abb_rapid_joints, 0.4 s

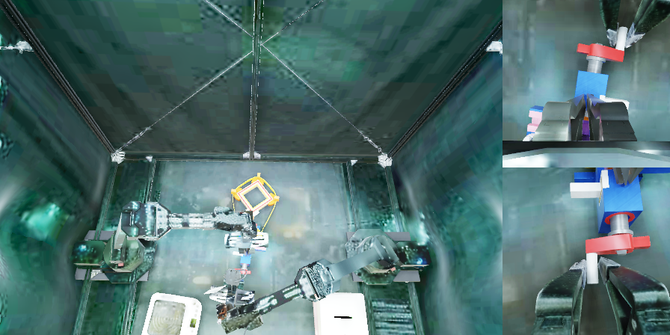R joints 22 60 -50 -39 102 120, -88 57 38, 70 -9 -71, -12 -99 1, 9. L joints 7 24 -1 -16 66 -79, -1 13 71, -25 -4 -97, -3 100 -4, 0. Camera -226 20 1231, 44 -2 -90, 1 -100 2
T_ROB_R: MoveAbsJ [22.5,59.7,-49.8,-38.6,102.1,119.8], vmax, fine, tool0;
T_ROB_R: g_MoveTo 9.4;
T_ROB_L: MoveAbsJ [7.3,24.1,-0.6,-16.1,66.2,-78.5], vmax, fine, tool0;
T_ROB_L: g_MoveTo 0.0;

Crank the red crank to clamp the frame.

T_ROB_R: MoveAbsJ [23.0,55.1,-45.3,-38.6,102.6,120.5], vmax, fine, tool0;
T_ROB_R: g_MoveTo 0.0;
T_ROB_L: MoveAbsJ [7.0,25.1,-0.3,-15.9,66.1,-78.4], vmax, fine, tool0;
